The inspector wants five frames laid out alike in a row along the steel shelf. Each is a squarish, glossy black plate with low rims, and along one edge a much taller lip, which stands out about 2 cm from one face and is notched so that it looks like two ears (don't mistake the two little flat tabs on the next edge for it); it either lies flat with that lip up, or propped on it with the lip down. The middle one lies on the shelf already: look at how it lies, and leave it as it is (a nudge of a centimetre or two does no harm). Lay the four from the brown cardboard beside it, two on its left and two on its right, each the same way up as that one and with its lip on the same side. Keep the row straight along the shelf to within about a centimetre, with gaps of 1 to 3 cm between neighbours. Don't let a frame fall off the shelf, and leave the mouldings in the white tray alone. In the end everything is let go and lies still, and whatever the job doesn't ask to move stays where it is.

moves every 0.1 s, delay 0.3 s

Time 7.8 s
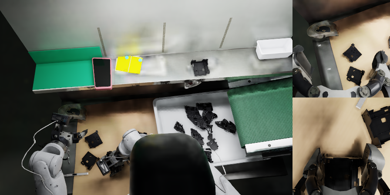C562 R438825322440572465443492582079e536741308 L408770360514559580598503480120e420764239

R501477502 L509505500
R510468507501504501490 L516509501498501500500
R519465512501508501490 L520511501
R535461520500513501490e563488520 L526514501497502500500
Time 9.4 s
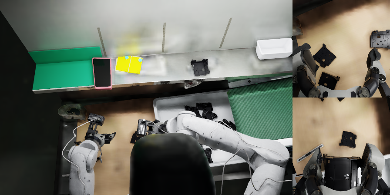C562 R489777354432572513512493599079e604727310 L441790362517570570597501475101e433768242

R553459529501520500490e522490480 L533518502496502500500
R553460529501519501490 L533517503496502500500
R554461529501519500490 L533518502496502500500
R554459530501520500490 L533517502497502500500
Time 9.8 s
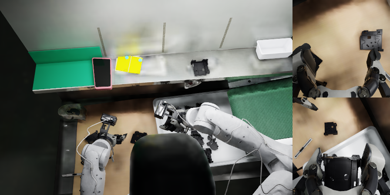C562 R511761367439573532540493592079e616720302 L454798363518573566596500473101e438768244

R553458530501520500490 L532517502497502500500
R554458531501520500490 L530516502497502499500
R554458530501520500490e502493498 L529515502497501500500
R554459531501521500490e500494502 L524513502497501500500
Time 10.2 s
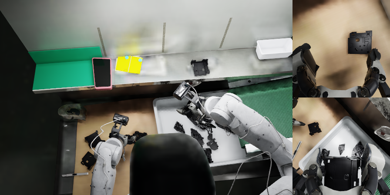C562 R532746379450573547563493577079e622715297 L466805364520576562596499471101e443768248

R552460531501520501490 L522511501
R547467536501519500490 L513507502498501500500
R544471542501520500490 L510505501
R534485551500520501490 L506502502
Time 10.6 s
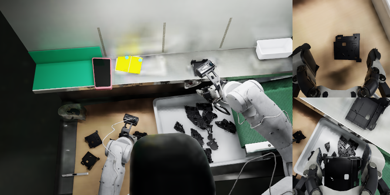C562 R555730392467573560583493555079e623711297 L476811365521579558595497470101e448768251

R527496560500520501490 L504502500
R516505556500517500490
R509506550500514500490
R502504531500508500490
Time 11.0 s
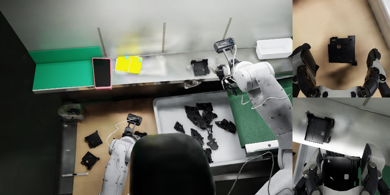C562 R572721411485572568595492529079e617707304 L480812365521580557595496469101e449768253

R500502516500504500490
R499500506
R499500503
hold
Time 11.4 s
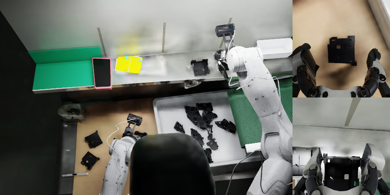C562 R576724428497572569599492513079e606705314 L480813366521580557595497469101e449768253

hold
hold
hold
hold
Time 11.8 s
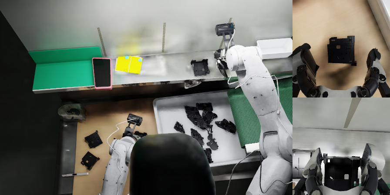C562 R576724429497572569599492512079e604705315 L480813366521580557595497469101e449768253

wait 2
R501503501
R502505502500501500490
R502508502
R502510502499502500490
R502510502
R501508502
R501509501
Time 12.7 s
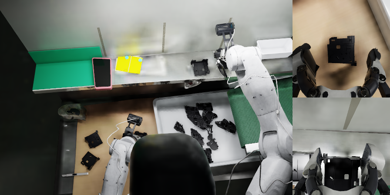C562 R576725430498572570599492511079e604705315 L480813366521580557595497469101e449768253

R500510500
R500511499
R500510499
R501510499
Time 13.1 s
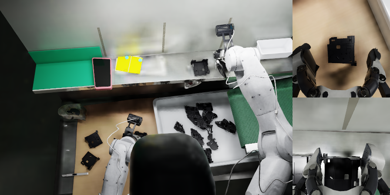C562 R577727431499572569599492510079e604706315 L480813366521580557595497469101e449768253

R501510499
R501511499
R501510499
R501508499
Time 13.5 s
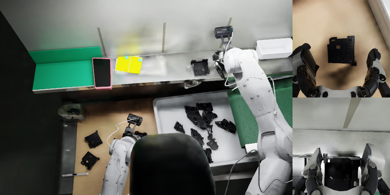C562 R576730431499572569599492510079e604707315 L480813366521580557595497469101e449768253

R501507499
R501506499
R501507499
R501506499
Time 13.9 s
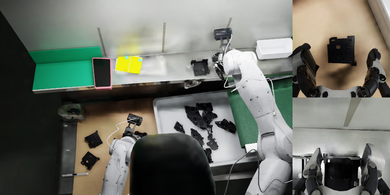C562 R576733431499572569599492510079e604709315 L480813366521580557595497469101e449768253

R501507499
R501506499
R501506499
R501506499
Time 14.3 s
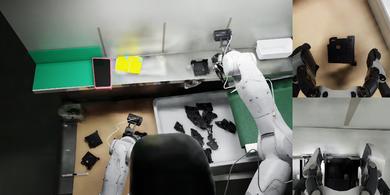C562 R576734431499572569599492510079e604709315 L480813366521580557595497469101e449768253

R501507499
R500500500
R500500500500500500490
hold
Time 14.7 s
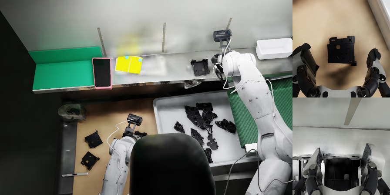C562 R576735431499572570599492510079e604710315 L480813366521580557595497469101e449768253

hold
R501502499 L500503500
R501502499 L500506500
L499508499500499500500
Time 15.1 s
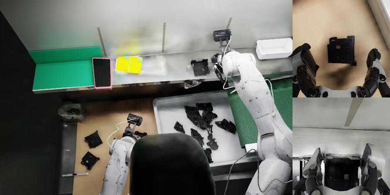C562 R576735431498571570599492510079e604710315 L480813366521580557595497469101e449768253

L499508499
L499509498499499500500
L499509498
L500509498500499500500
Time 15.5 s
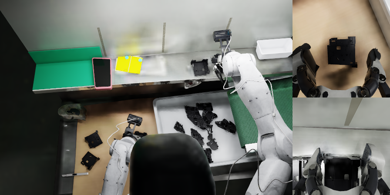C562 R576735431499572570599492510079e604710315 L480814366521579557595497470101e449768252

L499506498
L500507498
L500507499
L500509499
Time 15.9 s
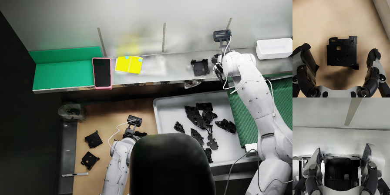C562 R576735431499572570599492510079e605710315 L480817366520579558596497471101e449768252

L499508499
L499509499
L499508499
L499509499
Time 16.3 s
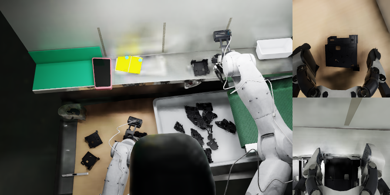C562 R576735431499572570599492510079e605710314 L480820366520579557596496471101e449768252

L499508500
L499507500e495500502
L499504500e494500502
L498504500
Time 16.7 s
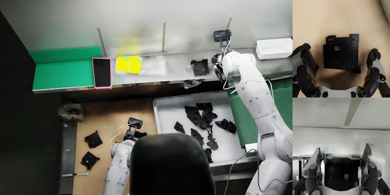C562 R576735431499572570599492510079e605710314 L480823365521579557596496471101e449768252

L499504500
L499505499
L499504499
L499506499
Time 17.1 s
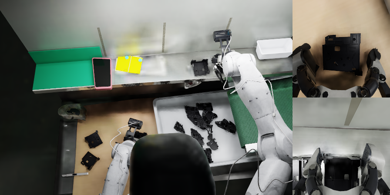C562 R576735431499572570599492510079e605710314 L480825365520579557596496471101e448768253

L499507498
L500500500500500500500
L500500500
hold
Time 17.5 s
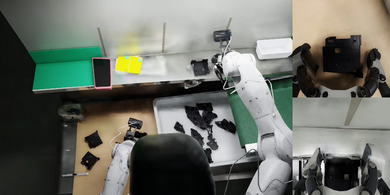C562 R576735431499572570599492510079e605710314 L480825366521578559596497471101e448768253

hold
L500499499
L500497499
L500498499
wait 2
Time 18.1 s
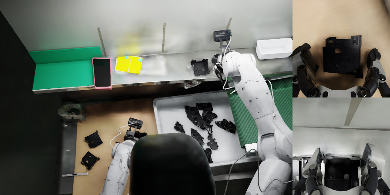C562 R576735431499572570599492510079e605710314 L480825366520579558596497471101e448768253

hold
R501500499499501500514 L499499497500500500460
R502500498499501500508 L498499495499500500460
R501500498499501500505 L498500496499500500460
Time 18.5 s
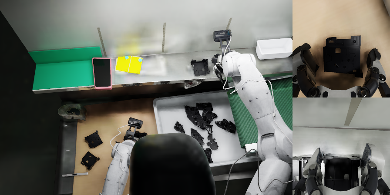C562 R576735431499572570599492510079e605710314 L480824367520579558596497471101e448768253

L499501499499499500460
L499501500500500500460
L499501500500500500460
hold
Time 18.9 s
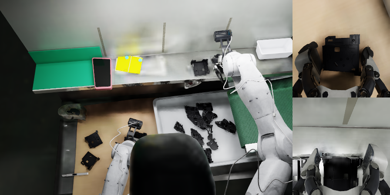C562 R577735431499572569599492509087e605710314 L480824365521579558596496471079e448768252

hold
R500497500 L499498500
R500494500 L499495500
R500485500 L499485500
